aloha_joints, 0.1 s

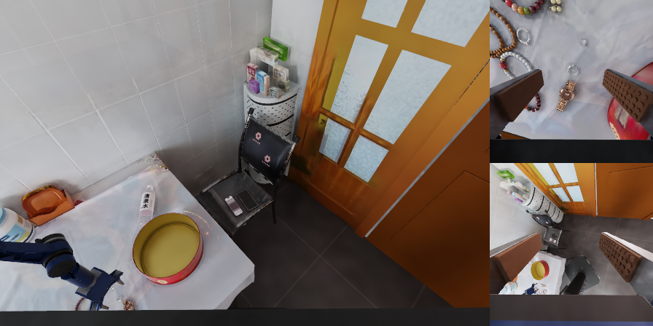R joints 98 -44 -148 -57 -145 -83, 247 -510 760, 55 0 -84, -54 -76 -36, 75. L joints 63 49 -69 113 -23 62, 233 495 49, 0 0 -100, 95 -32 0, 75. Torso joints 387. Base. Camera 26 1 1013, 66 1 -75, 0 -100 -1
[1.103, 0.850, -1.200, 1.971, -0.409, 1.085, 1.00, 1.705, -0.767, -2.578, -0.993, -2.530, -1.443, 1.00, 0.387, 0.000, 0.000, 0.000]

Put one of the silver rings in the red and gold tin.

[1.104, 0.859, -1.189, 1.967, -0.408, 1.085, 1.00, 1.705, -0.767, -2.578, -0.993, -2.530, -1.443, 1.00, 0.387, 0.000, 0.000, 0.000]
